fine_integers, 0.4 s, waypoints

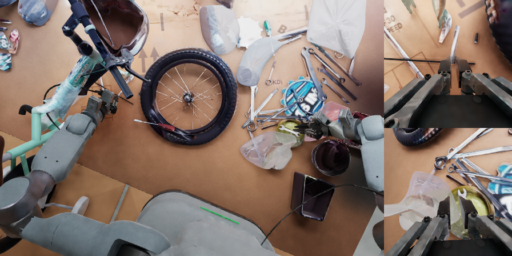R 479 -175 123, -20 59 -79, 92 -17 -36, 16. L 315 587 86, 54 0 -84, -6 -100 -3, 8. Camera 265 207 1304, 4 2 -100, 38 -92 0
47939,-17550,12316,-20033,-14890,-2688,1586,31454,58655,8559,-29985,1019,-8802,773

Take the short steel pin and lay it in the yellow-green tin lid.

47587,-14106,19893,-19187,-8716,-3817,2772,33541,46562,13170,-33266,131,-8876,0
